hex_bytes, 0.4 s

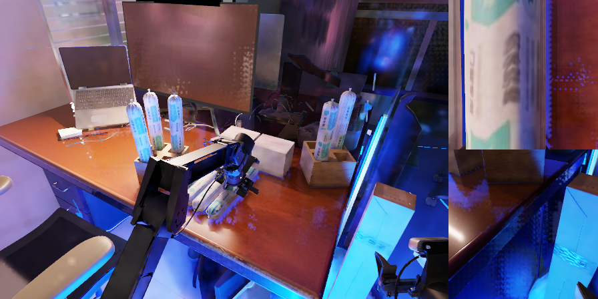R 381 503 360, -3 25 97, 100 1 2, 88. L 29 561 660, 5 89 46, 82 22 -52, 40. Camera 588, 0 53 85, 100 1 0

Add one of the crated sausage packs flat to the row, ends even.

80080080080080080000083C7A2790A267FB8ED69E
